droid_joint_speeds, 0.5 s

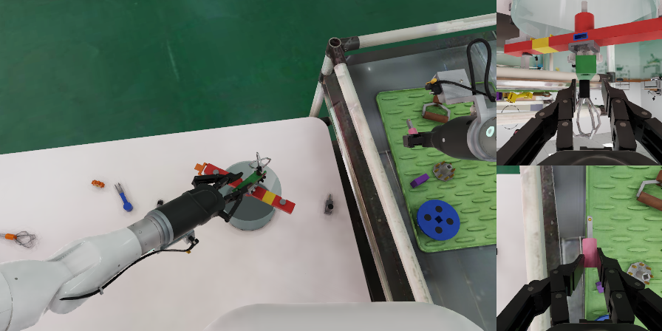R joints 121 -48 -93 60 88 66 -80, 607 -336 326, 45 5 -89, 14 -99 2, 14. L joints -93 57 131 -74 87 -24 98, 560 13 195, 59 -63 -50, 73 68 0, 28. Camera 235 -3 1037, 40 1 -92, 2 -100 0

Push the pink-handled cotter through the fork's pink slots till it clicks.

[-0.01, 0.00, 0.00, 0.42, -0.03, 0.00, 0.20, 1.00, 0.00, 0.01, 0.00, 0.01, 0.00, 0.00, -0.01, 0.71]
